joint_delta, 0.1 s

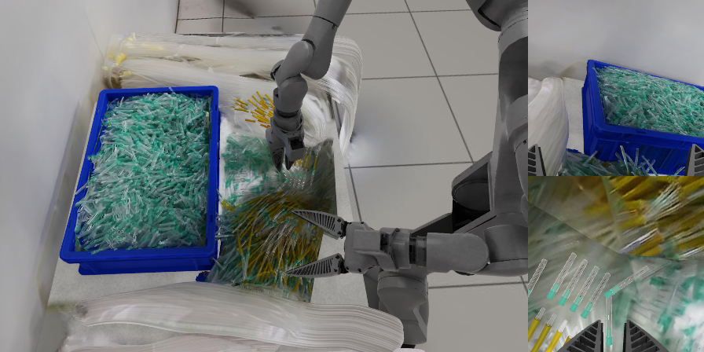R joints 38 -19 -136 -103 42 -30 40, 450 -68 57, 0 0 -100, 86 51 0, 17. L joints 141 -17 -9 -168 -16 31 -11, 360 257 244, 94 0 -35, 11 -94 31, 119. Camera 328 649 1068, 14 -55 -83, -97 -25 0

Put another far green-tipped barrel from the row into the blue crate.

R493502498503498501496499
